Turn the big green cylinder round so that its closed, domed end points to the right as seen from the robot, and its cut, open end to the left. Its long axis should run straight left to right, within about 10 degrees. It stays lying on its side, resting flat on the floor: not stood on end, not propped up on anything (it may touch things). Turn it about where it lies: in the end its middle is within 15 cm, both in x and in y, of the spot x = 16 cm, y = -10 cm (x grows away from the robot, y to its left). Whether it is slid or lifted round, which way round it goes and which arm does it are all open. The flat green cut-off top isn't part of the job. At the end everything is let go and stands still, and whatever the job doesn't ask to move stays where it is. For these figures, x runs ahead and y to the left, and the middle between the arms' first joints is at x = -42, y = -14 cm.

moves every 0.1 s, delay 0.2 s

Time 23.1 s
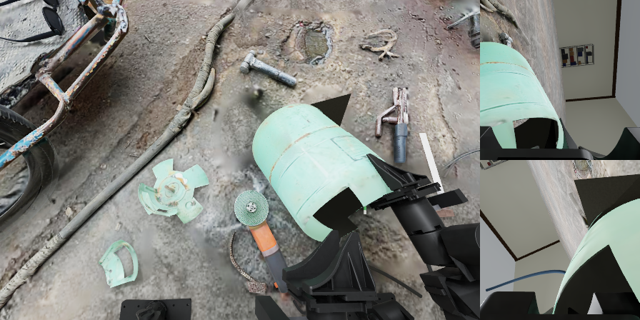C575 R566592275477517596467591476015 L550587242504504600515401503047

R529504509505527503490 L504498504499502508500
R529505508505528504490 L503498504499502508500
R528505508505529504490 L502498505499502508500
R531505509505527504490 L502496504499502506500
R535505511505525504490 L502496503499501505500
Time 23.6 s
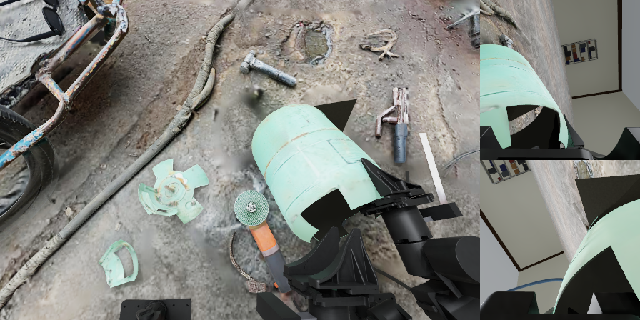C575 R563592273486517597467592479015 L550588243506505600522403504047

R537505513505523505490 L502495501499501504500
R536505513505522505490 L501495501499501503500
R536505513505522504490 L501495501
R536505513505522504490 L501495501
R534504512505521504490 L500495501
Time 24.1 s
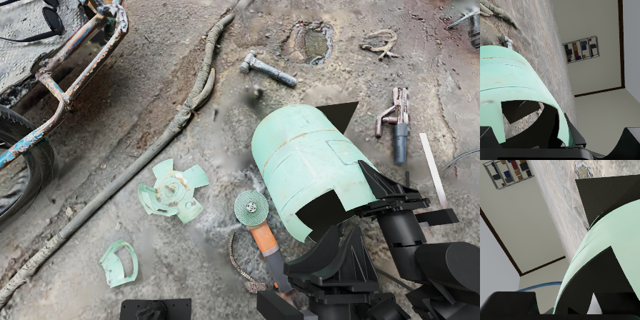C575 R563592273488517598466592480015 L551588244507506600525403504047

R530503512505519503490 L500498501
R527502512505517502490
R524501512504515502490
R521501511504514501490
R520501511503513501490
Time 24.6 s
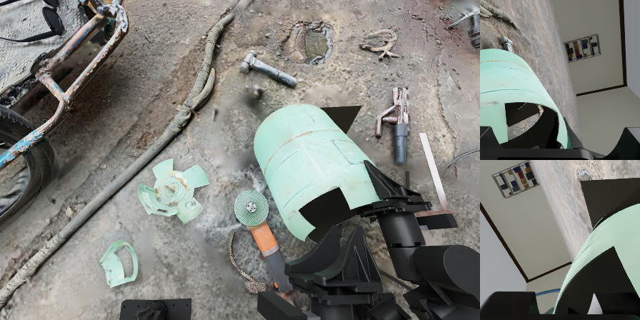C575 R566593273494515599463591484015 L551587244507507600527404505047

R520501511503513501490
R519501511503513501490
R520501511503513501490
R520501511503513501490
R520501511503513501490
R520501511503513501490
R520501511503513501490
R520501511503513501490
R500500500500500500490 L500500500
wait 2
R502500501
R502500501
R502500501 L507502504500496497500
R502500501 L513504509500491495500
L515506519501487492495
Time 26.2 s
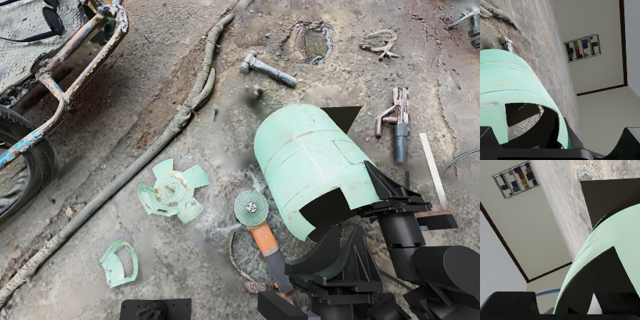C575 R566593273494515599463591484015 L553587244506507600526403505047

L508508524501484492495
L498506521501486494500
L492502520501487495500
L489499517501490496500
L490498516501491496500
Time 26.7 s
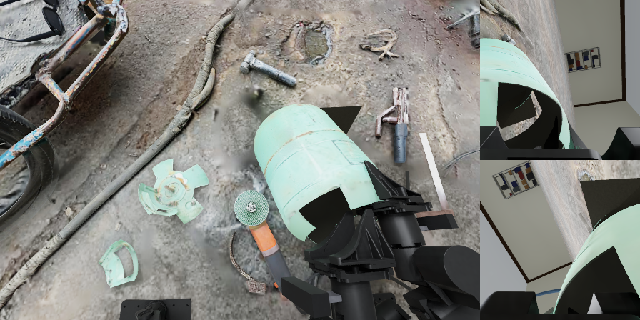C575 R566593273494515599463591484015 L559590252496506600518402507042

L491501515500492497500
L493503512500493499500
L494504509500494500500
L493505508500495501500
L493503509500496501500
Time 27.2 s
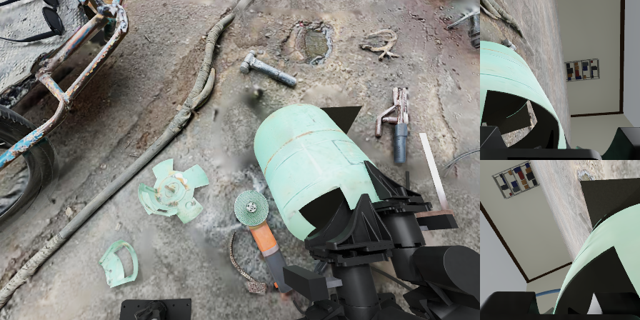C575 R566593273494515599463591484015 L558589257490506599513401508042

L493502510500497501500
L495501507500497501493
L497501503500498501493
L500501500500499501487
L500501499500499501487
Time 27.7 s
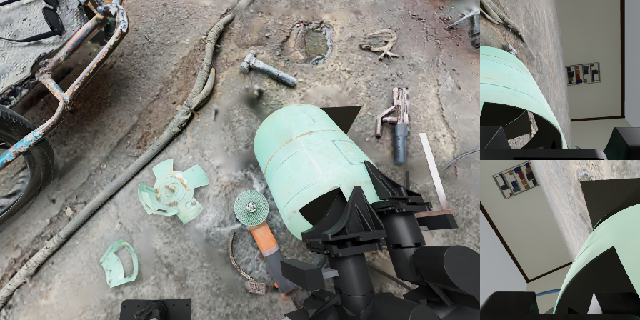C575 R566593273494515599463591484015 L556589260488506599513401508031

L500501499500499501487
L499503499500499502490
L499504499500499502494
L499503499500499502492
L499503500500499501495
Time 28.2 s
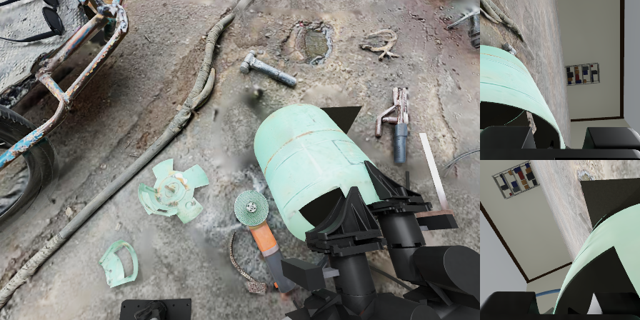C575 R566593273494515599463591484015 L556589260488506599512401508013

L498503500500499501495
L498503500
L498503500
L498503500
L498503500
L498503500
L498503500
L498503500
L498503500
L498503500
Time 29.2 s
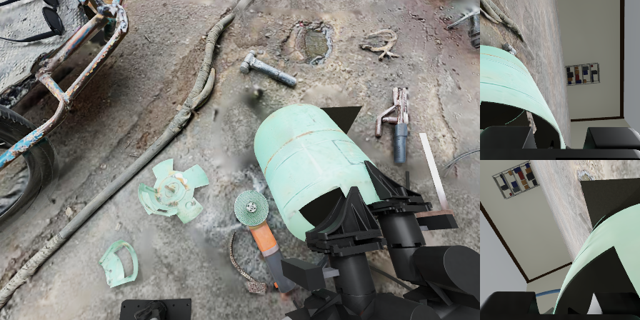C575 R566593273494515599463591484015 L556589260488506599512401508013

L499503500
L499503500
L499503500
L499502500
R500500501500500500523 L499497500
R500501501500500500523 L500492500500500500490
R501500493500500500521 L500492500
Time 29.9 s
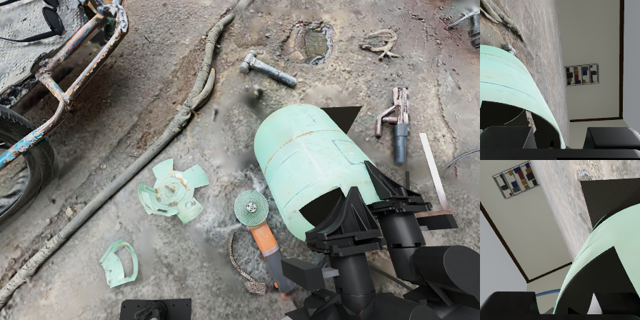C575 R566593273494515599462591484016 L556589260488506599511401507013

R500508485497499497500 L502492500
R502508470496499496500 L502492500
R505504458496499496500 L502492500
R505507459495498495500 L502492500
R507509459495499490500 L503492500
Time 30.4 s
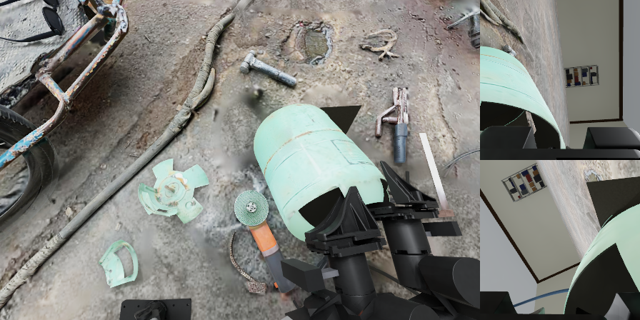C575 R568588267496509600458590491039 L556589260486506599511401507013

R510507457497500487500 L502492501
R509505464498500487500 L500491502
R514503466501502480500 L498491502500504499490
R517500471503504476500 L497492503500507500490
R516499475504504474500 L495492503500507500490
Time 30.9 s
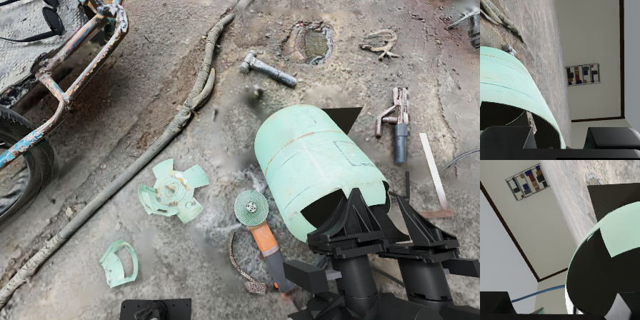C575 R571587254497508600459591491039 L557589260488506599513401508013

R517499479504504471500 L491491505499512501490
R506527491494503461500 L488489508499515501490
R493547501486501457500 L488490508499514501490
R486555506482499458500 L489490508500517502490
R483557508481497460500 L491491507500520503490
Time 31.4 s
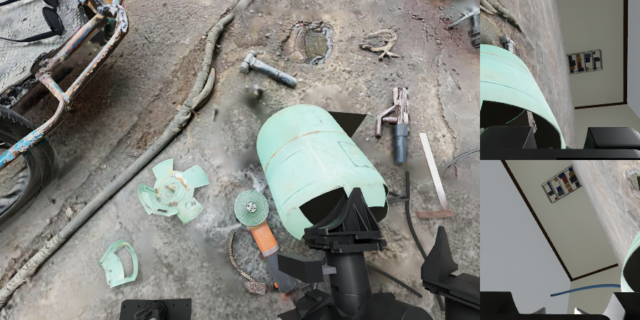C575 R583570243509485598454587518036 L556588261502509600519402509013

R482557509481497462500 L491491506500523504490
R481557508480496463500 L493491506500525505490
R480557508480496464500 L494492505500525505490
R482556508481496465500 L495494502501526505490
R484555508481497467500 L496496500501526506490
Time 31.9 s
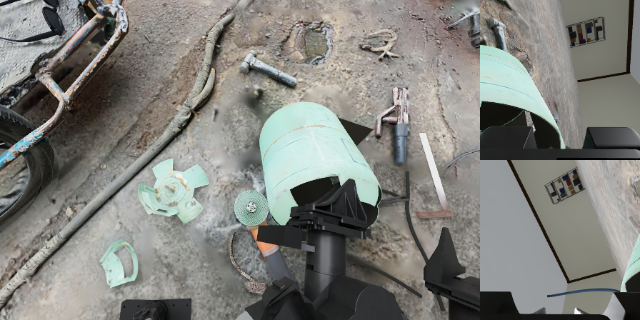C575 R583570243509485598458589518036 L554587265524512596526404506012

R485553508482497469500 L497497497501527507490
R488549506483498473500 L501499493501526506490
R493542505486499476500 L503501488501525506490
R496535503488500480500 L505502485501520505490
R498529502490501484500 L504502484500514504490
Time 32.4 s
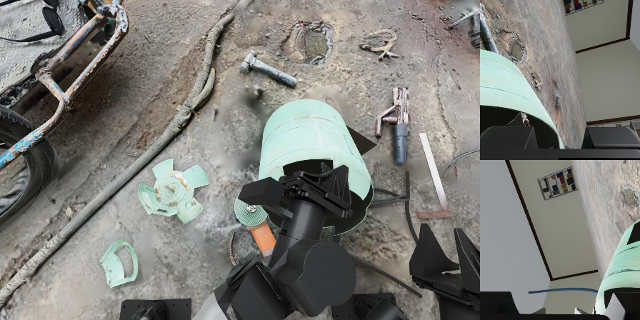C575 R580578244504492600474596509036 L551585270546514588532405498011

R499524501492501488500 L503503485500510502490
R501518501494501492500 L501502487499507501490
R501512501496501495500 L498501490499504501490
R501508501498501498500 L497500492499503500490
R501504500 L496500493
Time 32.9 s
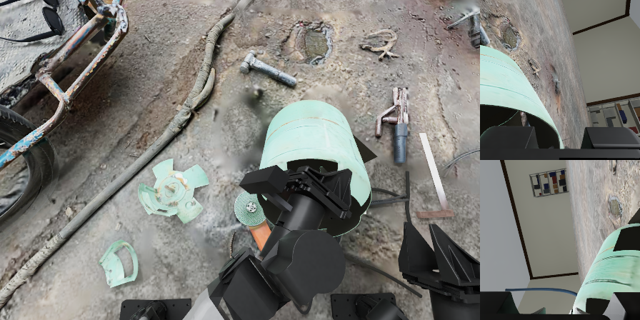C575 R579583245504499600486599502036 L553585267554515583534406495011

L496499495
L497498498
L497496500
R501498500 L498496501
R501497500 L498496501
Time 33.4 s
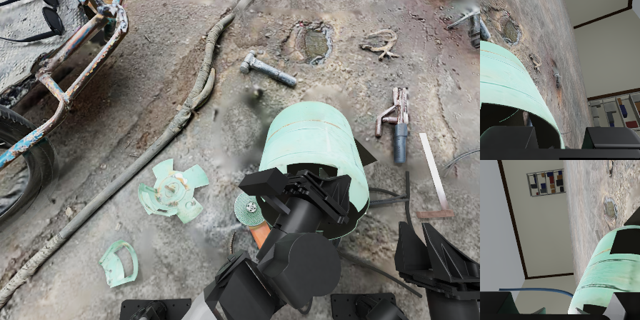C575 R579585245503500600487599500036 L553586265556517581535406495011

R501497500 L498496501
R501497500 L498496501
R501497500 L498496501
R501497500 L498496501
R501497500 L498496502
R501497500 L498496502
R501497500 L495496502501503499490
R501497500 L492495502502507499490
R501497500 L486494504503515499490
R501497500 L482494506505522499490
R501497500 L482493506508527499490
R500497499 L486494504511530500490
R500498499 L491494501513533500490
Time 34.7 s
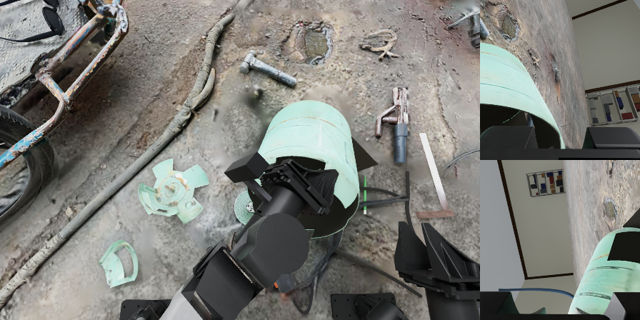C575 R579585245504500600487599501036 L543586270566516573532406492012

L496494498514536500490
L497492501516538499490
L497490507517539497490
L495489514516539496490
L492489519516539494490
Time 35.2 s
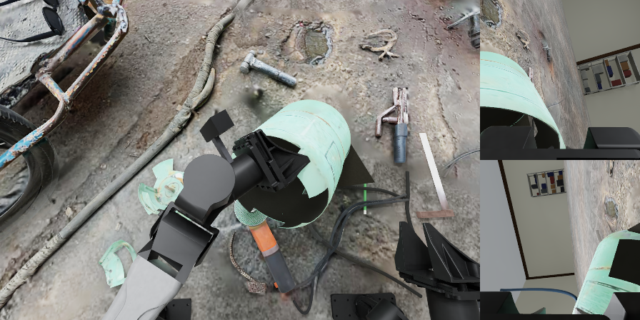C575 R579585245504500600486599501036 L534586275584514553529406479012

L489491522514536494490
L487493522513534494490
L488495520512529494490
L484498522510524495490
L480501525508520495490
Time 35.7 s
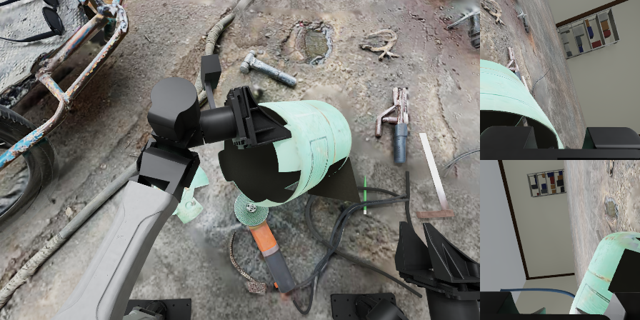C575 R579585245504500600486599501036 L527585287597506523513406469012

L477502527507517496490
L474506529506513497490
L472509529505510497490
L472510527504509497490
L469515525501507498490
